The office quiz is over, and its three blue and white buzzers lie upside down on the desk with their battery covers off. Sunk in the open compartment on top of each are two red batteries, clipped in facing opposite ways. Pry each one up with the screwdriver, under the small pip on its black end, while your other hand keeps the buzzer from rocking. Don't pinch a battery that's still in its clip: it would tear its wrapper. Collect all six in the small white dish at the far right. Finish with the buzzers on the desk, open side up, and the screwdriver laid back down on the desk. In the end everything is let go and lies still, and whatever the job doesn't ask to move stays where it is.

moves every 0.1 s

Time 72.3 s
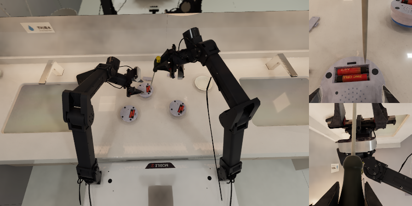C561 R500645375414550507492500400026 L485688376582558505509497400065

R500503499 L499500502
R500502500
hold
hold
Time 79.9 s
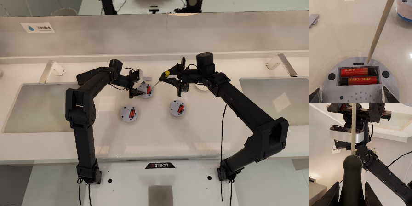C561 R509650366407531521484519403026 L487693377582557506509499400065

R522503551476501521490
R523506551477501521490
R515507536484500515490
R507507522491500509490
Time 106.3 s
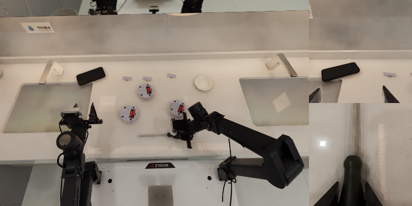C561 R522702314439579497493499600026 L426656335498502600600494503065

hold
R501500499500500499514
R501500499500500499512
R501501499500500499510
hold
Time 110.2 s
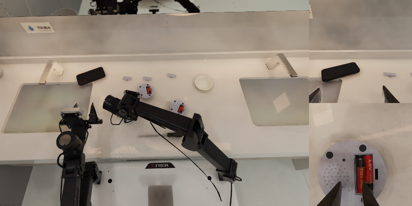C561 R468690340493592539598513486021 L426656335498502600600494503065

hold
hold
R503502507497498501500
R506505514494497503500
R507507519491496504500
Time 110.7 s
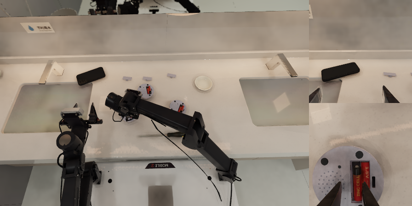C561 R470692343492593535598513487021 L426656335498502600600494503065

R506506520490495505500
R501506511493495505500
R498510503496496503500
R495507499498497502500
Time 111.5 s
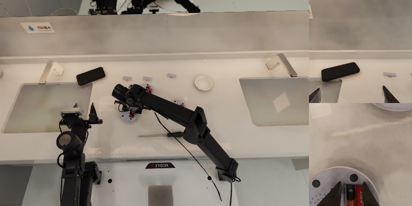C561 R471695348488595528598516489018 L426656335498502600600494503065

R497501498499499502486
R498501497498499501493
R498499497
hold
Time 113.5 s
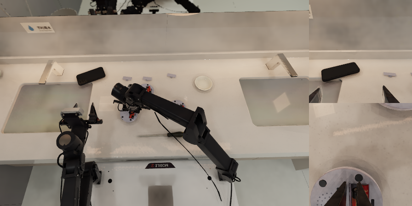C561 R470692347486595528598518490011 L426656335498502600600494503065

R502491492499500500510
R503495484499500499510
R503494481499500500505
R501490483
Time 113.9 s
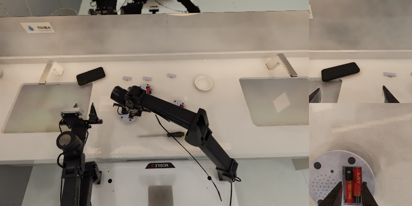C561 R471691341487596526598516491020 L426656335498502600600494503065

R501492493
R501496499
R501498502
R501497502
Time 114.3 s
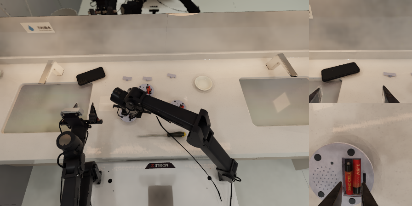C561 R471690340487596526598516491020 L426656335498502600600494503065

R501496502
R501496502
R501497502
R501498502
hold
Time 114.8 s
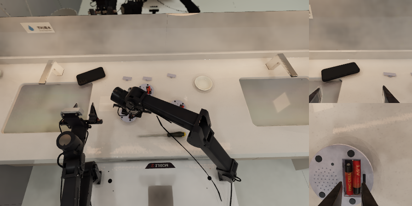C561 R471689340487596526598517490020 L426656335498502600600494503065

hold
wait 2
R498503507
R496506514
R496512515
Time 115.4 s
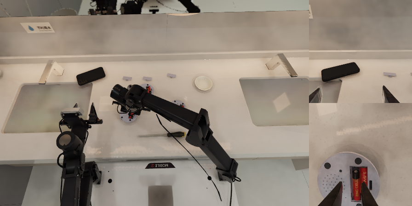C561 R470689344485595528598519489020 L426656335498502600600494503065

R498518512499498498500
R498516505499498498500
R497513502
R497511499
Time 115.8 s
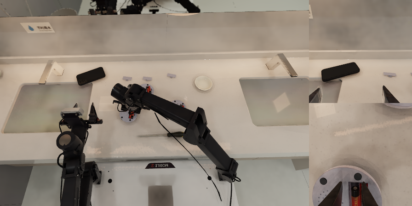C561 R469692347486595528598518490020 L426656335498502600600494503065

R498511499
R499509498
R499508498
R499507498498498499487
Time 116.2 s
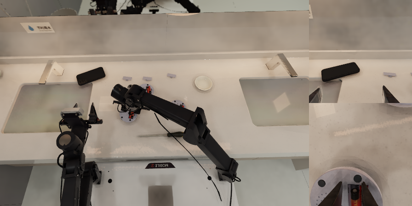C561 R469693347486595528598518490017 L426656335498502600600494503065

R499506498498498499487
R499506498498499499494
R500506498
R500505498
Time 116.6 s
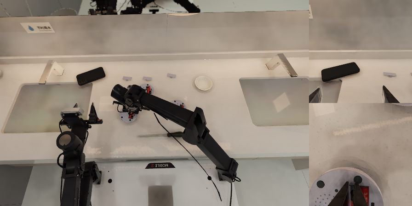C561 R469694347486595527598517490005 L426656335498502600600494503065

R500503499
R500503499
R500502498
R500502498
R500502498
R500502498
R500502498
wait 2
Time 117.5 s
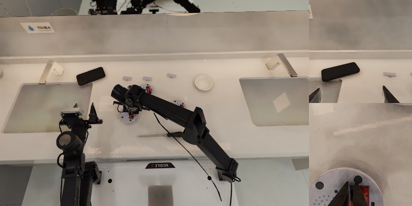C561 R469695347487595527598517490005 L426656335498502600600494503065

hold
hold
R499499500500500500507
R499499500500500500507
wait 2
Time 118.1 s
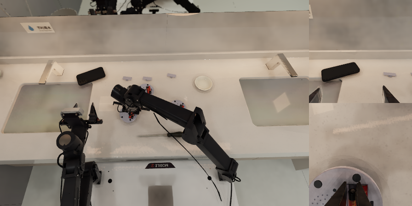C561 R469695346486596526598517490010 L426656335498502600600494503065

hold
hold
R500496501
R500494501
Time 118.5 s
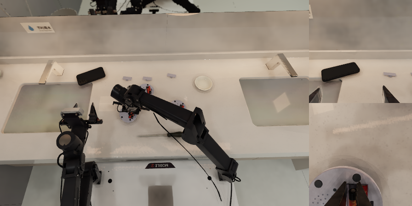C561 R469695346486596526598517490011 L426656335498502600600494503065

R501490501
R501486501
R503487494501500500509
R504491485501500500509
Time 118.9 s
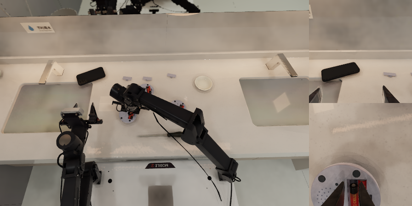C561 R469692344487596525598515491017 L426656335498502600600494503065

R503490484501501501505
R500486488503501502500
R501490497503502502500
R502493502502502501500
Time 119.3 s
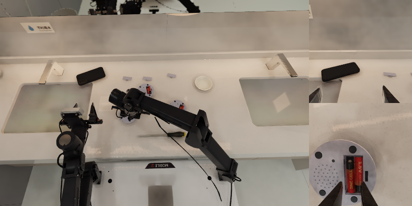C561 R470690338487596524598516492019 L426656335498502600600494503065

R502494505502502501500
R502494505
R502494505
R502494505
R502495504
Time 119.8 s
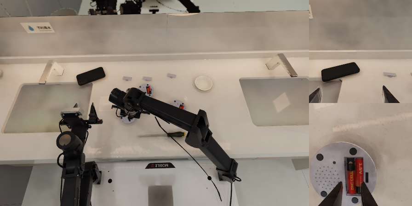C561 R470690339486596525598516491019 L426656335498502600600494503065

R502496502
R501498501
hold
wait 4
R498504508
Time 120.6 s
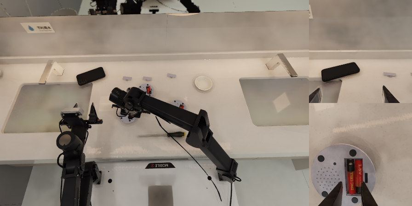C561 R470689340486595526598517491019 L426656335498502600600494503065

R497509515500499500500
R497513516
R497516513499497499500
R496513506499497500500
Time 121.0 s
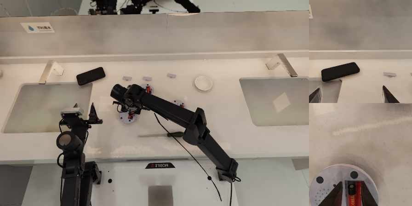C561 R470693346486595527598517491019 L426656335498502600600494503065

R496512502
R496510499
R497508499
R497506498
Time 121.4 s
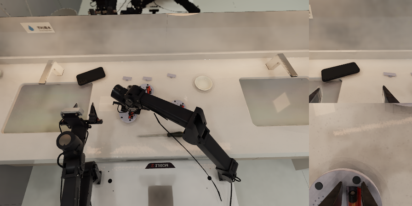C561 R469695347486595528598517491019 L426656335498502600600494503065

R498505497
R498504496498498499487
R498504495498498499487
R499505495498498499494
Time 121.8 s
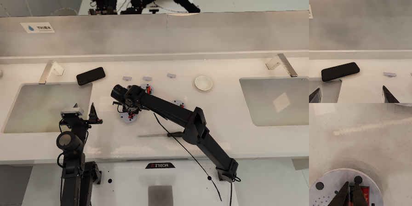C561 R469695347486595527598517492005 L426656335498502600600494503065

R499504496
R499503497
R498502497
R499501498
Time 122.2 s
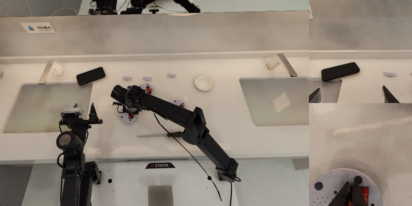C561 R469695346486595527598517493005 L426656335498502600600494503065

R499501498
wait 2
R500500500500500500507
R500500500500500500507
R500500500500500500505
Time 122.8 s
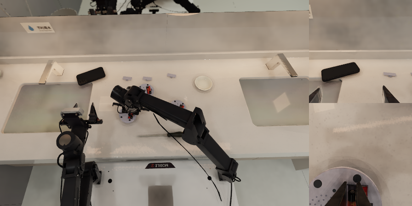C561 R468696346486596526598517493010 L426656335498502600600494503065

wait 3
R501497501
R501494501
R501490501
R500486501
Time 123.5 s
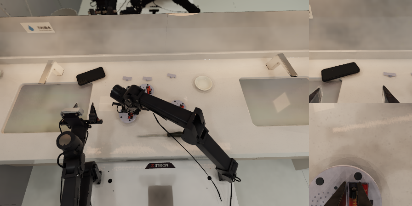C561 R468694346486596525598517493011 L426656335498502600600494503065

R502487494501501500509
R504489486501501500509
R503489484501501500505
R501485488503501502500
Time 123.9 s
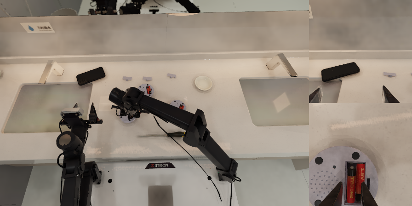C561 R469692339487596523599515494019 L426656335498502600600494503065

R502489496503502501500
R502492502503502501500
R502493505503502501500
R502494506503502501500
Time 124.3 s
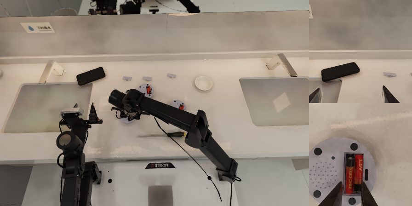C561 R469691338487596524599515494019 L426656335498502600600494503065

R501493506503502501500
R501493506503502501500
R501494505
R501496503
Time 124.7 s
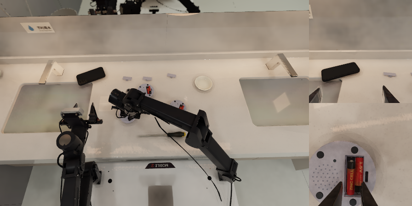C561 R470690339487596526599516493019 L426656335498502600600494503065

R500498502
hold
hold
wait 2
R500504508
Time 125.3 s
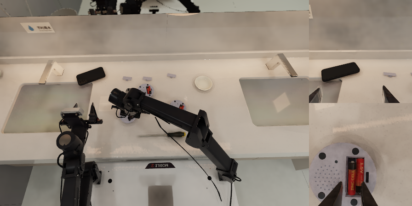C561 R469689339486595527598516493019 L426656335498502600600494503065

R499508516
R499514518
R499518515
R497515506
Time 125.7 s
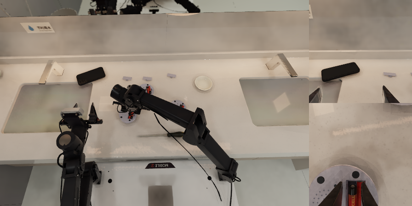C561 R469693346487595528598516491019 L426656335498502600600494503065

R495513500
R496511498
R497510497
R498508496
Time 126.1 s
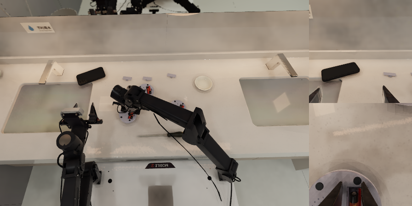C561 R469695347486595528598517491019 L426656335498502600600494503065

R498507496
R498506496498498500487
R498505496498498500487
R499505496498498499494
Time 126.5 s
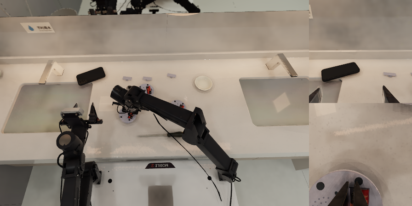C561 R468695347485595528598518492005 L426656335498502600600494503065

R501505495498498499500
R500504497
R500503497
R500501498
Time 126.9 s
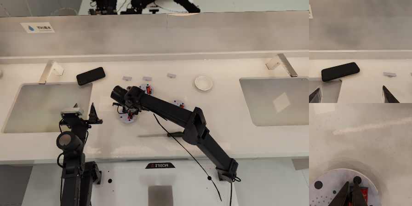C561 R468696346486595527598517493005 L426656335498502600600494503065

R500501498
R500501498
R500501498
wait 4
R500501500499500500507
R500500500499500500507
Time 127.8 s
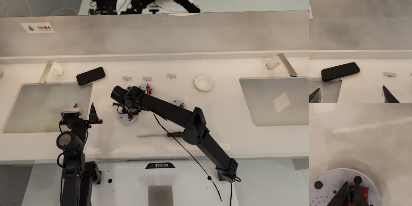C561 R468696346485596526598517493008 L426656335498502600600494503065

R500500500500501499505
R500500502
R500501502
R500501502
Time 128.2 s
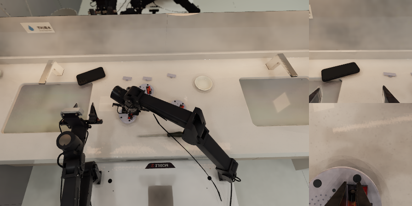C561 R468696345486596525598516493010 L426656335498502600600494503065

R500497502
R500494502
R501490501
R500487501
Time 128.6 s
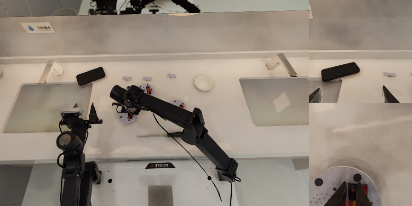C561 R468695346487596526598516493011 L426656335498502600600494503065

R502486494500500501510
R505486487501500501509
R504485485501500501505
R501482489502500503500
